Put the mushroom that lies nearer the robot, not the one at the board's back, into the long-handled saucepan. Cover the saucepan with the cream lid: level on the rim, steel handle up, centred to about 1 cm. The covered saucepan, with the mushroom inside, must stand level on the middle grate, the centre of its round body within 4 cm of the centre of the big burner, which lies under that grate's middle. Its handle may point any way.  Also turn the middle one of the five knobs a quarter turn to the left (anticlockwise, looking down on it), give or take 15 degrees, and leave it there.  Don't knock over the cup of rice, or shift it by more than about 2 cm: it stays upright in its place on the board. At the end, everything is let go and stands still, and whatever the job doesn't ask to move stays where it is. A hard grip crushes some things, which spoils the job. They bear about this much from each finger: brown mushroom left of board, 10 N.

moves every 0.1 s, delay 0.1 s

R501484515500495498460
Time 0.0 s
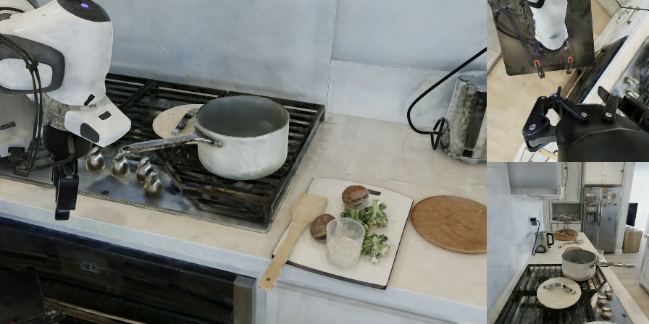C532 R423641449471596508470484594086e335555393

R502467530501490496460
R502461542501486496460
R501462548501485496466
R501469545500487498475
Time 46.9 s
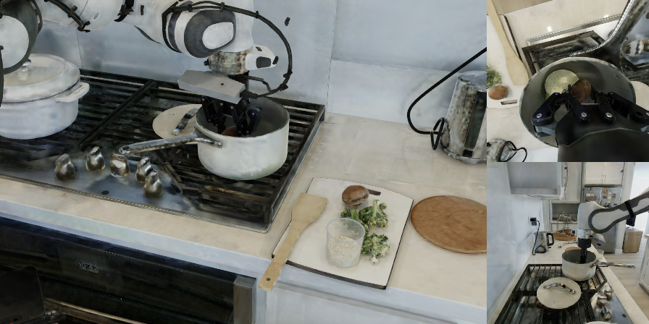C532 R492657525500600500415500552043e408562444

R506514502
R506513502
R506510502
R506510503
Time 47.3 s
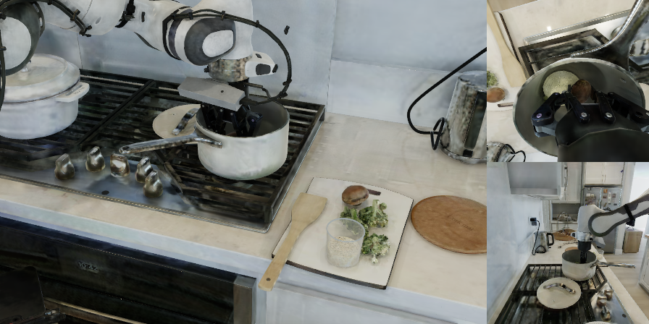C532 R492660525500600500415500552043e408562444

R506511503
R506510503
R506508503
R507506503
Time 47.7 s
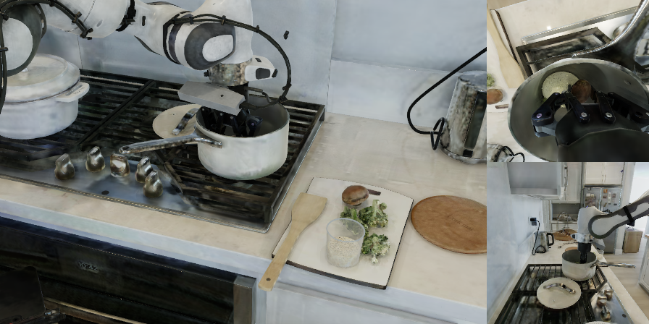C532 R492662525500600500415500552043e409562444

R507504503
R507503502
R506502502
R506501503
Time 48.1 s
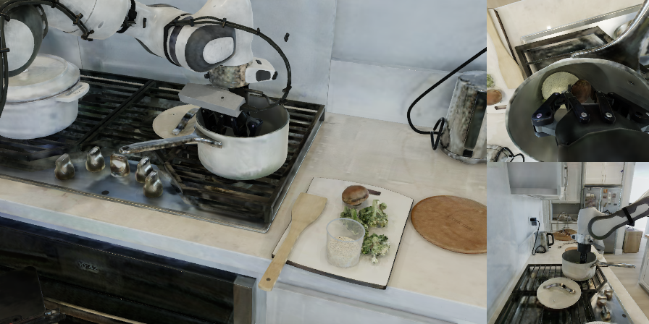C532 R493663525500600500415500553043e409563445

R505500503
R503500502
hold
hold
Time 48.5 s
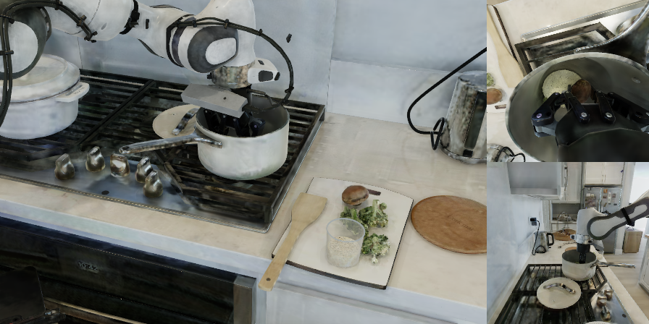C532 R494664526500600500415500553043e410564445

hold
R499499499
R499499499
R499499498
R498499498
R498500498
R498500498
hold
R499499499499501500513
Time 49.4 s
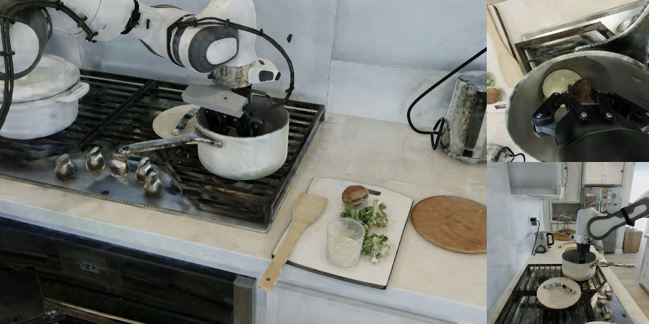C532 R494664526500600500415500553043e410564445

R499499499500501500513
R500499500500500500510
hold
hold
